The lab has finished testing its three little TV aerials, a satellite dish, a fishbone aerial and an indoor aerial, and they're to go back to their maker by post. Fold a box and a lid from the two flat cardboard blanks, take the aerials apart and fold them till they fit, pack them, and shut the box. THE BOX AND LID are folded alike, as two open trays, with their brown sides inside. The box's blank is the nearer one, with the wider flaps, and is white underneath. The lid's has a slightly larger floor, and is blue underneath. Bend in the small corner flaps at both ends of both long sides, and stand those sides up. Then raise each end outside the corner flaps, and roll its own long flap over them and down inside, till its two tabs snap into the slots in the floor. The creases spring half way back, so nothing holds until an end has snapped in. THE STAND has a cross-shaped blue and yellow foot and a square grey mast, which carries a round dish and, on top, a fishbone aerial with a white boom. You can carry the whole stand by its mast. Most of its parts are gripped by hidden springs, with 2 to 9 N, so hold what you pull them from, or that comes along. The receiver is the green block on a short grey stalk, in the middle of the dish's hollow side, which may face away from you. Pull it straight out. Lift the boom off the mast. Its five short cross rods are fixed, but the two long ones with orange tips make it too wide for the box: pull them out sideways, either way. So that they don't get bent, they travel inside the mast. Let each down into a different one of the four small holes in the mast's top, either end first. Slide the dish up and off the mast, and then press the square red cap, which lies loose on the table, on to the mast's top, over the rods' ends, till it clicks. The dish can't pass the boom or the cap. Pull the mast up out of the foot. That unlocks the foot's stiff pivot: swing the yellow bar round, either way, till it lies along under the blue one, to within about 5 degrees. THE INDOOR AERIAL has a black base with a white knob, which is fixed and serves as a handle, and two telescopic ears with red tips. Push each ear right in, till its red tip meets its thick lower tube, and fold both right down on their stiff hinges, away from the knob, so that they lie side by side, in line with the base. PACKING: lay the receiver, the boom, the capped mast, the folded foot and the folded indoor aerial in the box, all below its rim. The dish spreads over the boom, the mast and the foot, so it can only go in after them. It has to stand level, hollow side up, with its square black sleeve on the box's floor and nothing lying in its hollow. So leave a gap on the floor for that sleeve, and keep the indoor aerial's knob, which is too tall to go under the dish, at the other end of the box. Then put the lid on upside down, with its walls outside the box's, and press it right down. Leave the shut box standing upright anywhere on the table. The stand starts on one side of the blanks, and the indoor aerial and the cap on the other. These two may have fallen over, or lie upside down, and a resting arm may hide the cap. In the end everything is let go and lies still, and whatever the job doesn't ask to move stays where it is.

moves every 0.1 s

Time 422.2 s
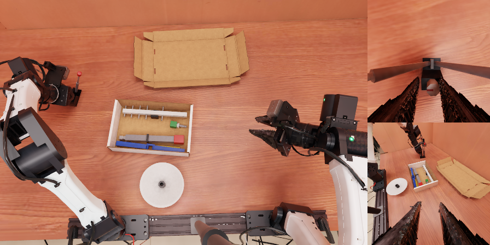C571 R544662305422550537543502590032 L394714350508593535598499482037

L500500498
L500500498
L500500498
L501498497
L502495497
L502495497
L502496497
L502495498499500500464
L502495497499500500464
L501495499499500500471
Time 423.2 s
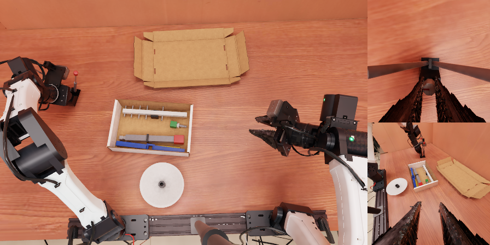C571 R544662305422550537543502590032 L394713350507593535598499482020

L502497499499500500481
L501496499500500500481
L501496499500500500481
L502497499
L502497498
L502497498
L502497498
L502497498
L502497498
L502497498
L502497498
L502497498
L502497498
L501496499
L501497499
L501497500
L501497499
L501497499
L501497500
L501497499
L501496500
L501496499
L501497500
L501496500
L501497500
L501497500
L501496499
L501497499
L501477500
L501458500
L498440504
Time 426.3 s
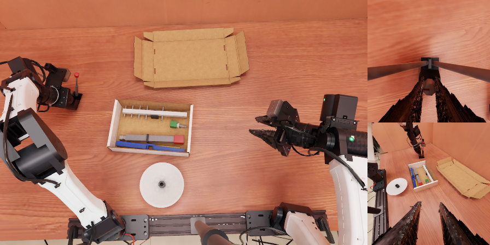C571 R544662305422550537543502590032 L397712345512596526598493483020

L492423515507500504490
L498414519511503506490
L508413517513506506490
L531431508511518505490
L549449501510529505490
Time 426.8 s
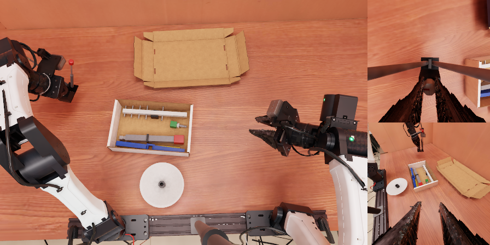C571 R544662305422550537543502590032 L400693345512596525597493478020

L562464496509536503490
L569475490508539501490
L571480487507539500490
L571482487507539499490
L571481487508538498490
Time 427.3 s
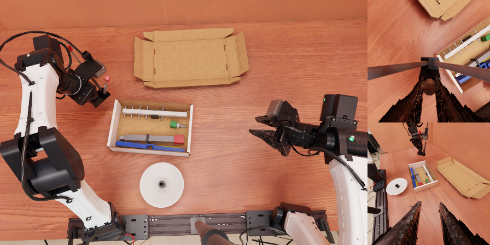C571 R544662305422550537543502590032 L430689340522596516574495433020

L571481487508538497490
R481489492507497497500 L572482485508538497490
R462477484514494495500 L572483485508538496490
R449470476517492493500 L572483485507537495490
R449473475513495493500 L572484485506537494490
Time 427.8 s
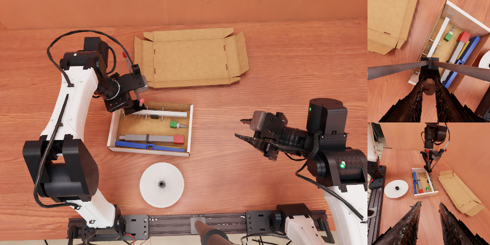C571 R530652299419545537530477593032 L459688332528596503532494406020

R452479480511498492500 L572484484506536493490
R454480485512501491500 L573485484506536493490
R457484498512504492500 L573485486506536492490
R459487510512507494500 L573485488505536491490
R465498522508509496500 L551487498505524491490
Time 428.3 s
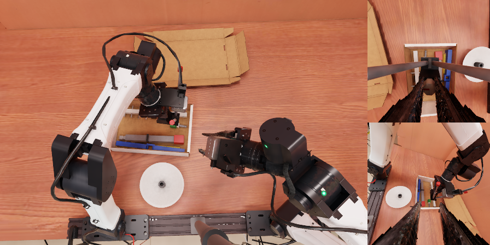C571 R508646290418545534515459590032 L487687323530595489485494401020

R469509527503510497500 L528490503504513492490
R483506521502509499500 L512489507504505494490
R494501511501507500500 L508488509504502494490
R500498505501505500500 L508488510504502494490
R500499504500504500500 L507488510504501494490
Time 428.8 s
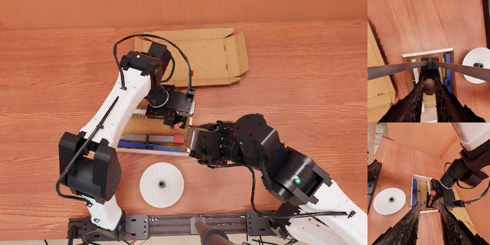C571 R502649296421547540519457588032 L491687322530594488478494403020

R499498503 L507488510504501494490
R499498502 L508488509503501494490
R498498502 L508488509503501494490
R498498502 L508488509503501494490
R498498501 L508488509503501494490
R498498501 L508488510503501494490
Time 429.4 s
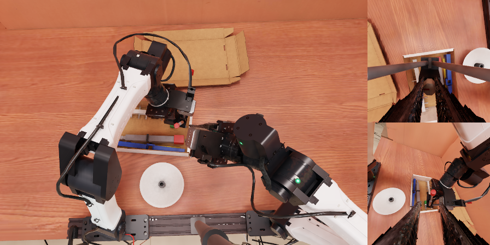C571 R502649296421547540519457588032 L492686323532594488477496403020

R498498501 L506491508503501495490
R498498502 L503495504501500497490
R499498502 L502497503
R499498502 L502497503
R499498502 L502497503
R499498502 L502497503
R499498501 L502497503
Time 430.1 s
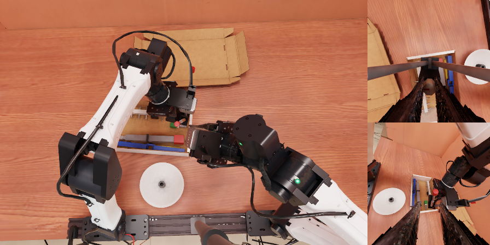C571 R502649296422547540520457588032 L493685323534594489476498403020

R499498502 L501498502
R499498501 L501499502
R499498501 L501499502
R499498501 L500498502
R498498501 L500499502
R499498501 L500499502
R499498502 L500498502
R499498502 L500498502
R494499509498500501505 L500499502
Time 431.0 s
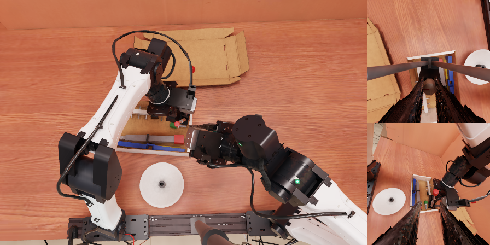C571 R502649296422548541520457588033 L493684323534594489476498403020

R489501516497499502505 L500499502
R489499514497499502500 L500499502
R489495512498499503500 L501499502
R488491510500499504500 L500499502
R488492511500499504500 L500499502
